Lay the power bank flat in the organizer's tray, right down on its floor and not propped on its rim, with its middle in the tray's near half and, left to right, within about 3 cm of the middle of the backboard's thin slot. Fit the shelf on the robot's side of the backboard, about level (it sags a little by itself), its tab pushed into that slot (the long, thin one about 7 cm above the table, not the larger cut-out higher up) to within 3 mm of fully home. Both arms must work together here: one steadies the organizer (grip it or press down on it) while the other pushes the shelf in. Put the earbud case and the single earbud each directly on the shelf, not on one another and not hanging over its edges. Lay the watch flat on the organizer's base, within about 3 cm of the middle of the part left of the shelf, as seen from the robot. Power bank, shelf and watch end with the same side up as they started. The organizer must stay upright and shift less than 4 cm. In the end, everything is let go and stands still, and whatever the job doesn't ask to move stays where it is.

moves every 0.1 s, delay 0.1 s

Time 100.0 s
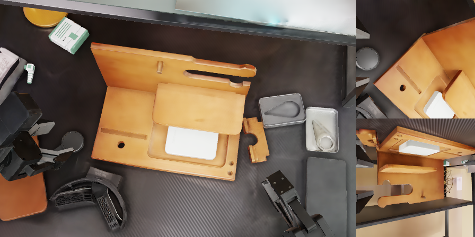C572 R539684282451500587500400500034e619623208 L447695302548579538562500421056e401625203

R506499491
R505499492
R504499493
R504499493
R505499492
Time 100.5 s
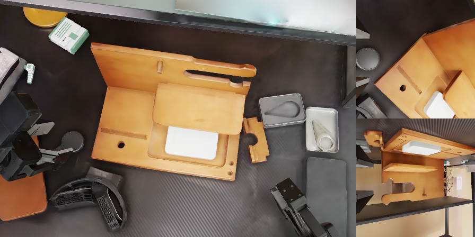C572 R542682279451500587500400500034e621620206 L446695302548579538562500421056e400625203

R503500494
R501501496
R499501497
R499501497
R499501498
R499501498
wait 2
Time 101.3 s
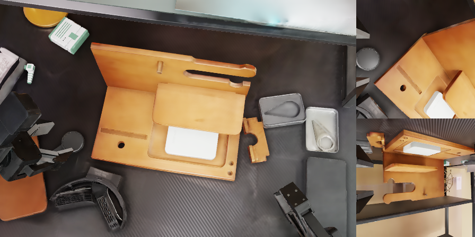C572 R543682277451500587500400500034e622619205 L446695302548579538562500421056e401625203

hold
hold
L509508506
L518515512
L516518510
L508517506
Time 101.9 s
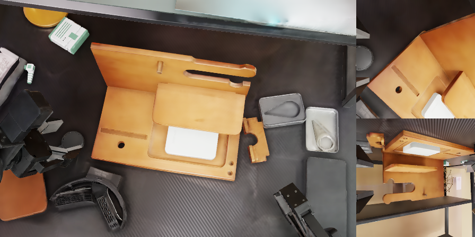C572 R543682277451500587500400500034e622619205 L450699304548579538562500422056e402627206

L502517502
L501516501
L501510500499500500468
L501503500499500500468
L500500501500500500478
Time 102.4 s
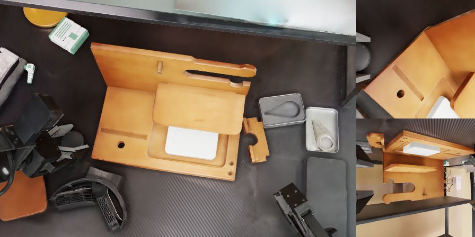C572 R543682277451500587500400500034e622619205 L451705305548579538562500422044e404630208

L500500501500501500482
L500500501500501500482
L500500501500500500482
L501489502
L502478503
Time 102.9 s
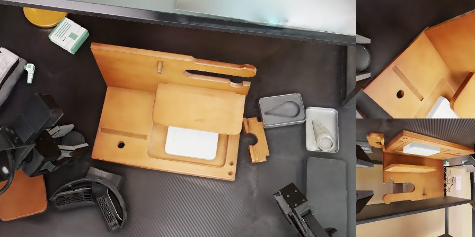C572 R543682277451500587500400500034e622619205 L452705305548579538562499422042e404630209

L507469513
L511469519
L509478516
L505491507
hold
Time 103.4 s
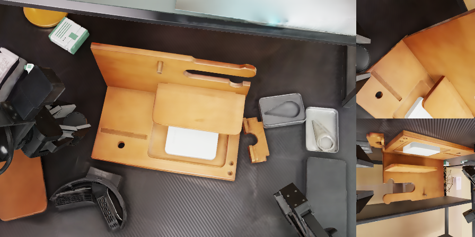C572 R543682277451500587500400500034e622619205 L455693311548579538562500422042e404630213

hold
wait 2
L514501504500498500490
L528503509500495500490
L530501509501496500490
L530500509501496500490
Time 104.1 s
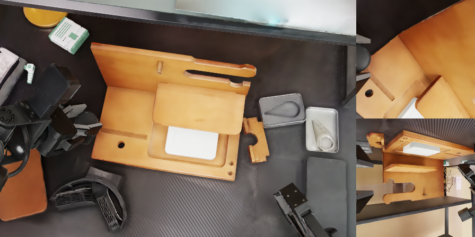C572 R543682277451500587500400500034e622619205 L462695313546579540566499425042e409634215

L530501509501495500490
L531500509501496499490
L523503507500497499490
L517505506500498499490
L513507504500498500490
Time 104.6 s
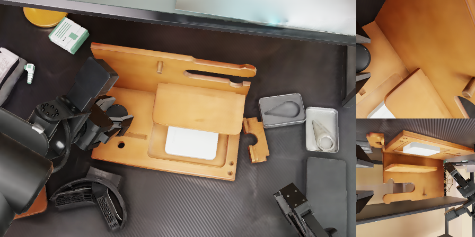C572 R543682277451500587500400500034e622619205 L474696316544579543571499429042e417640219

L510506504
L506504502500499500490
L502505502
L501506501
L500507501
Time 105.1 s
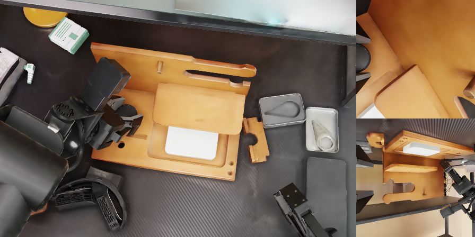C572 R543682277451500587500400500034e622619205 L477699317543579544572499431042e421642220

L500507501
L500508500
L500505500
L499502500
hold
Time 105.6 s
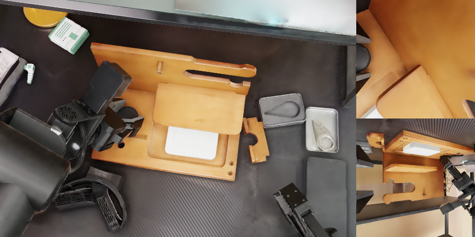C572 R543682277451500587500400500034e622619205 L477702317543579544572499431042e421642220

hold
hold
L500500501501499500514
L500500501500499500512
L500501499500500500510
hold
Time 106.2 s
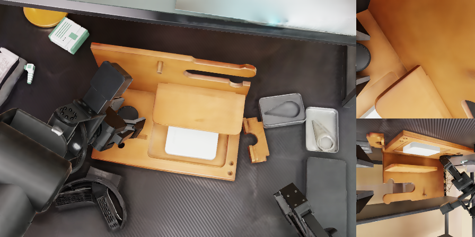C572 R543682277451500587500400500034e622619205 L477702318543579544573500431052e422642220

hold
hold
hold
L498488499
L498475499
L486476507503499497500
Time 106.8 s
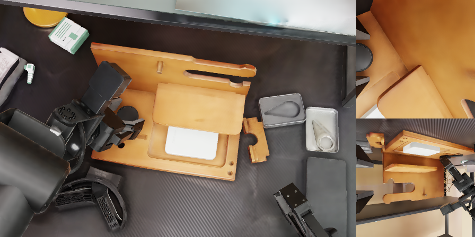C572 R543682277451500587500400500034e622619205 L477700317542579544573500431053e421642219

L474486513506497495500
L471496510505496497500
L472501510504497497509
L470502514506497495509
L466504515506496495506
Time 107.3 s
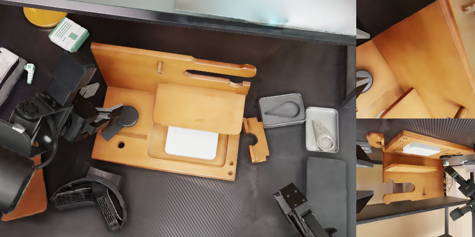C572 R543682277451500587500400500034e622619205 L466694323546571553575501434058e417639216

L467505515505496495506
L468504518506496495505
L469503519506496495500
L471503521506496495506
L473501525507496495505
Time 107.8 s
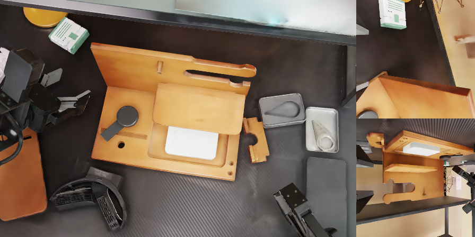C572 R543682277451500587500400500034e622619205 L450696331548561563579501439066e415639215

L476501524506496495500
L485500516504497497500
L488500514503498497505
L489499514503498497505
L488499514503498497500
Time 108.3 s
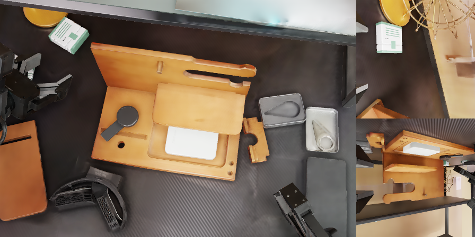C572 R543682277451500587500400500034e622619205 L439697341548552571582501443074e417640220

L492498511503499497500
L493499509503498498500
L495499508
L495499508502499499500
L495498508
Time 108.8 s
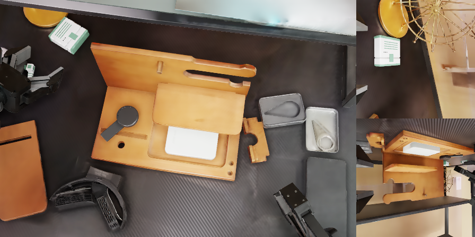C572 R543682277451500587500400500034e622619205 L436697344548548573583500445075e418640224

L495499507501499498500
L496498507
L498498505
L500497503
L501498501
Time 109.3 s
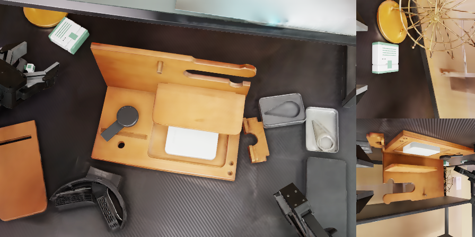C572 R543682277451500587500400500034e622619205 L434698346548547574584500446075e418640226

L501498501
L501498501
L501498502
L500498501
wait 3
L508505512
L515511524
L516510523
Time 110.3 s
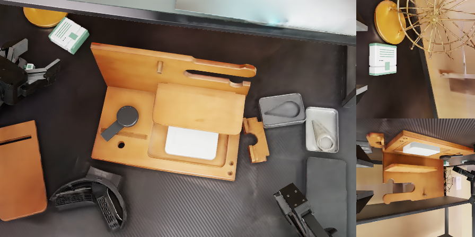C572 R543682277451500587500400500034e622619205 L435698349548546574584500446075e419640229

L514508520
L513510520
L515510521
L514509520
L508505511501500500467
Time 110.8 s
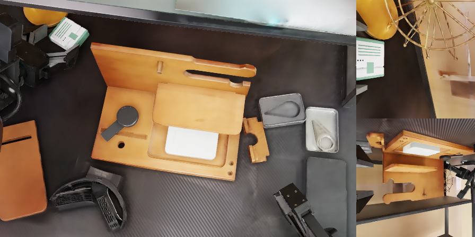C572 R543682277451500587500400500034e622619205 L442703360549546574584500446075e425640241

L503502504501500500467
L500503499499500500476
L500503499499500501482
L500503499499500501482
L500503499499500500482
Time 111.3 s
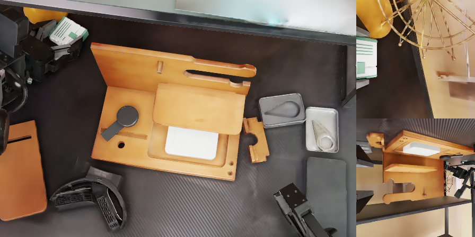C572 R543682277451500587500400500034e622619205 L444703362549545575584500446061e427640244

L497494493
L492487486
L485485479
L483488477
L484492478
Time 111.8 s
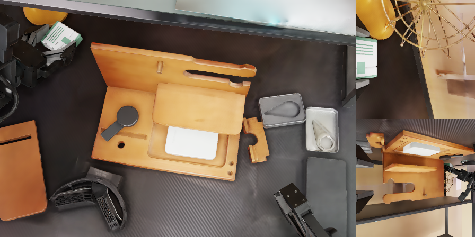C572 R543682277451500587500400500034e622619205 L440699356549546574584499445061e423641237

L491495487
L492495491
L493494490
L491494490
L493495491
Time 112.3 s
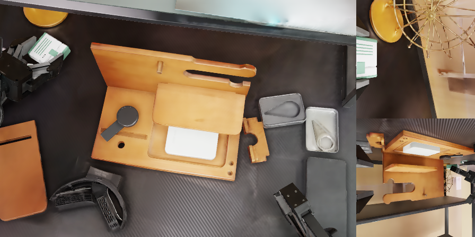C572 R543682277451500587500400500034e622619205 L436698349549546574584499446061e419640229

L494495494
L495496494
L495495495
L496496495
L496496495
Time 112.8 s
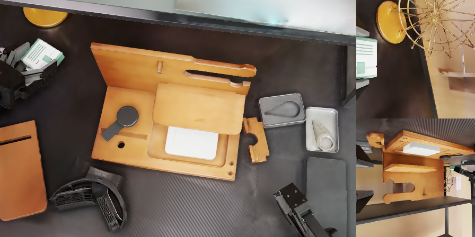C572 R543682277451500587500400500034e622619205 L433697346549546574584499446061e417640225

L497496497
L498497500
L499497501
L499497501
L499497501
L499497501
L500498501
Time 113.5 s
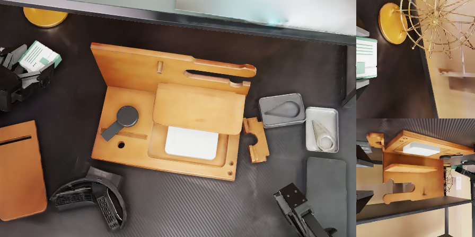C572 R543682277451500587500400500034e622619205 L432696344549546574584499446061e417640223

hold
hold
L509493490501498500490
L517486479501496500490
L521486473500496500490
L520486473500496500490
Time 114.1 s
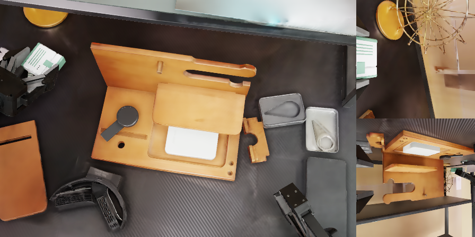C572 R543682277451500587500400500034e622619205 L437692340546545577586500449061e418640216

L521485473501496499490
L521486473501496499490
L523488475500496499490
L526488477500495500490
L528489479501495500490
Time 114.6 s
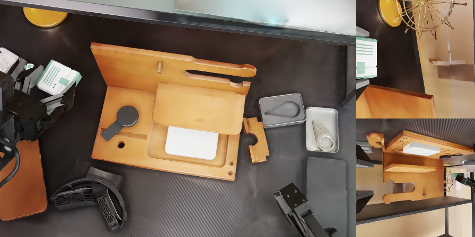C572 R543682277451500587500400500034e622619205 L448683327538543582590501457061e422639199

L533492481501496499490e505495481
L534496484500496499490e502496487
L536497486500497499490
L538498489500497499490
L539499492500496499490e507502499
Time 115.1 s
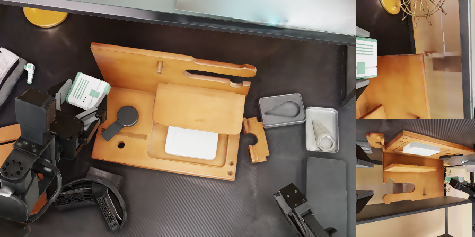C572 R543682277451500587500400500034e622619205 L464680320532542585594501465061e427638192

L539499494501496499490e503503503
L539499494501497499490
L540498495501497499490
L539498495501497499490e509506508
L539498495501496499490e505506512
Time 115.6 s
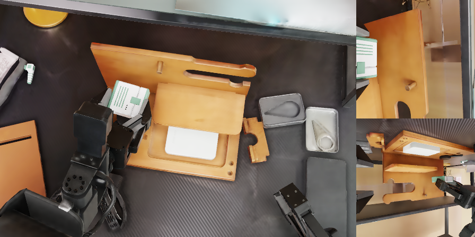C572 R543682277451500587500400500034e622619205 L480680317525541588596501472061e432640192

L540500495501497500490
L540500495501497499490
L539499495500496499490e514508513
L539499495500496499490e511508517
L539498496501498499490
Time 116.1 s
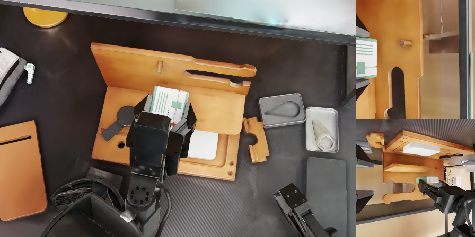C572 R543682277451500587500400500034e622619205 L498680315517539590598500481061e438643197

L525500497
L520503499501499500490e502505515
L518505501501498501490e500505521
L522504501501499500490
L518503501
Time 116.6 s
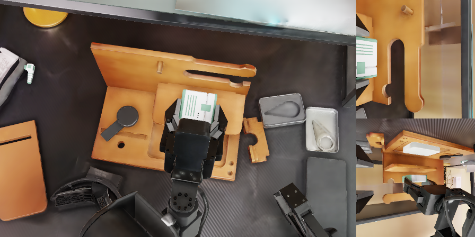C572 R543682277451500587500400500034e622619205 L510681315514538591599500485061e442646204

L512502501e498503516
L506504503e491503521
L505504505
L505506504
L504506503
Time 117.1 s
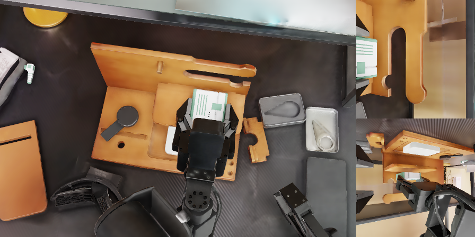C572 R543682277451500587500400500034e622619205 L514683316514538592599500485061e442647210

L504506503e494501517
L504506503e492501520
L502502504
L502502501
hold
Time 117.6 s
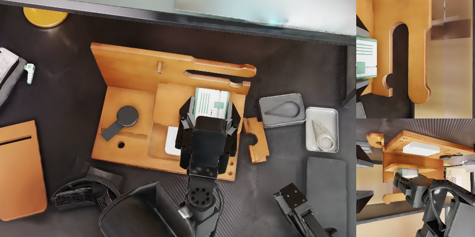C572 R543682277451500587500400500034e622619205 L515685317514537592599499485061e440647215

hold
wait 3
L500501499500500500514
L500501499500500500512
L500501499500500500509
L500499500
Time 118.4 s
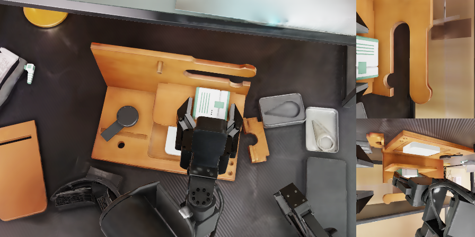C572 R543682277451500587500400500034e622619205 L515686317514538592599500485070e440647215

hold
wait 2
L499487495
L499476491
L488475492498499500500
L476481494496499500500
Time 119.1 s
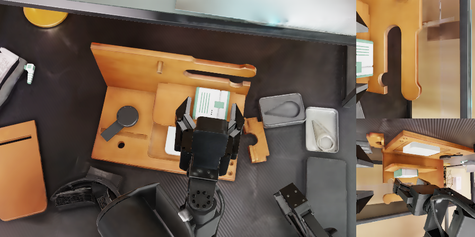C572 R543682277451500587500400500034e622619205 L514680315514538591599500485071e438647214

L466491501496498500491e471493500
L462499505496497501491e472492501
L462502507496498501493
L463502506496498500492
L462503506496498501493
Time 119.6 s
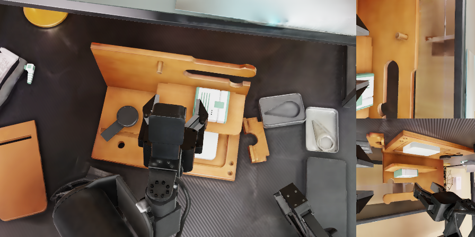C572 R543682277451500587500400500034e622619205 L498678315511546588599499488062e426643213

L463503506496498501495
L462502507496498501492
L462503507495498501493
L462503507496498501500
L463504508496498501493e488492495
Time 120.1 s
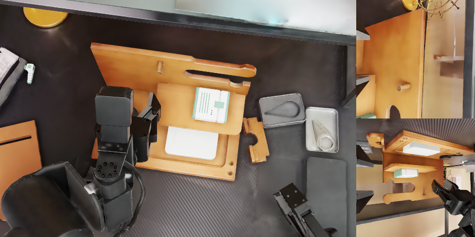C572 R543682277451500587500400500034e622619205 L479680318508553584600498491051e416639211

L463506508495497501494e490493496
L463506509496497501495
L464507511496498501492
L463510511495498501493
L464509512495498501500
